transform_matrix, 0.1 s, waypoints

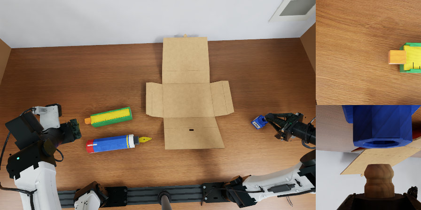R 269 -445 100, 65 53 -55, -63 78 0, 25. L 247 350 170, 56 11 -82, 19 -98 0, 82. Camera 68 20 797, 37 -1 -93, -4 -100 -1
right matrix: -0.430 -0.630 0.647 0.269 -0.347 0.776 0.526 -0.445 -0.834 0.002 -0.552 0.100; gripper: 0.025
left matrix: 0.805 0.189 0.562 0.247 0.155 -0.982 0.107 0.350 0.572 0.001 -0.820 0.170; gripper: 0.082

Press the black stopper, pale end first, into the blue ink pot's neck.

right matrix: -0.418 -0.633 0.651 0.267 -0.354 0.774 0.525 -0.445 -0.836 -0.011 -0.548 0.092; gripper: 0.015
left matrix: 0.805 0.190 0.561 0.247 0.154 -0.982 0.112 0.350 0.572 -0.004 -0.820 0.170
